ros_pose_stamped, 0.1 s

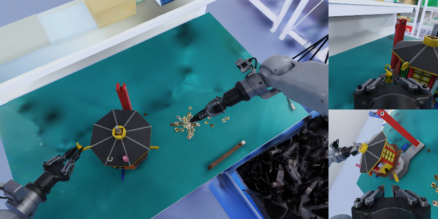R 471 -122 200, -21 84 -50, 61 -28 -74, 17. L 431 266 156, 77 -51 -38, -51 -85 12, 15. Camera 167 11 906, 45 -5 -89, -12 -99 0
right_pose: {position: {x: 0.4706, y: -0.1224, z: 0.1998}, orientation: {x: -0.797, y: -0.338, z: -0.076, w: 0.494}}
right_gripper: {position: 0.0173}
left_pose: {position: {x: 0.4307, y: 0.2663, z: 0.1555}, orientation: {x: 0.807, y: -0.190, z: 0.524, w: 0.196}}
left_gripper: {position: 0.0152}

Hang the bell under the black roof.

right_pose: {position: {x: 0.4705, y: -0.1226, z: 0.1997}, orientation: {x: -0.797, y: -0.339, z: -0.077, w: 0.495}}
right_gripper: {position: 0.0174}
left_pose: {position: {x: 0.4295, y: 0.2612, z: 0.1563}, orientation: {x: 0.807, y: -0.190, z: 0.523, w: 0.197}}
left_gripper: {position: 0.0000}
